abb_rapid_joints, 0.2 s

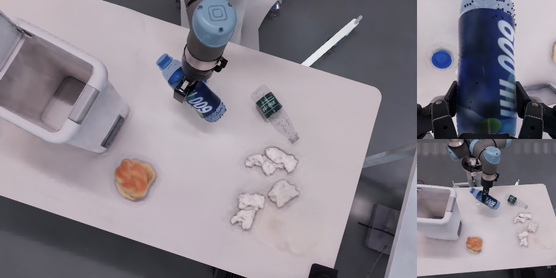R joints 149 -86 -126 -52 76 -46, 382 270 148, 24 -3 -97, 94 27 22, 64. Camera 534 506 1116, -10 -11 -99, -73 68 0
MoveAbsJ [149.0,-86.5,-125.8,-51.6,76.2,-46.4], vmax, fine, tool0;
g_MoveTo 64.4;

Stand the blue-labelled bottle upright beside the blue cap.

MoveAbsJ [158.6,-91.2,-116.6,-77.0,67.9,-34.3], vmax, fine, tool0;
g_MoveTo 24.3;
